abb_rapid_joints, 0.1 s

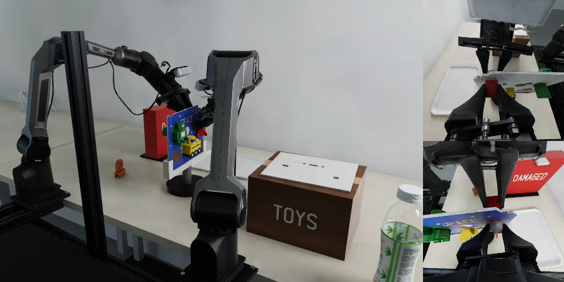R joints 20 113 -89 47 63 -88, 369 -11 198, 2 71 -71, 100 -3 0, 27. L joints -14 107 -83 -54 63 91, 364 38 228, 8 -76 -64, -99 -10 0, 23. Camera -507 -614 491, 79 52 -31, 55 -84 0
T_ROB_R: MoveAbsJ [20.0,113.3,-89.4,47.2,62.7,-87.8], vmax, fine, tool0;
T_ROB_R: g_MoveTo 27.2;
T_ROB_L: MoveAbsJ [-13.7,107.4,-83.1,-54.1,63.5,91.4], vmax, fine, tool0;
T_ROB_L: g_MoveTo 23.5;

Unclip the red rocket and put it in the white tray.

T_ROB_R: g_MoveTo 23.5;
T_ROB_L: MoveAbsJ [-13.7,107.4,-83.1,-54.0,63.5,91.2], vmax, fine, tool0;
T_ROB_L: g_MoveTo 0.0;
